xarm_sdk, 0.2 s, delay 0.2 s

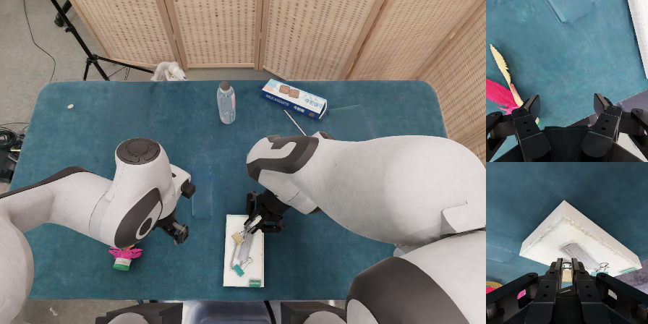R 285 -70 65, -40 51 -76, -78 -63 -1, 11. L 262 149 115, -27 8 -96, -50 -86 7, 66. Camera 151 -47 873, 37 0 -93, -1 -100 0
right.set_servo_cartesian([284.6, -69.6, 64.9, -179.4, 40.2, -50.6])
right.set_gripper_position(111)
left.set_servo_cartesian([262.1, 149.0, 115.5, 175.8, 15.6, -31.5])
left.set_gripper_position(661)

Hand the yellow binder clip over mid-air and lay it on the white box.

right.set_servo_cartesian([285.6, -72.4, 47.8, -180.5, 40.2, -50.5])
right.set_gripper_position(0)
left.set_servo_cartesian([255.6, 201.2, 104.7, 176.1, 26.8, -19.9])
left.set_gripper_position(662)
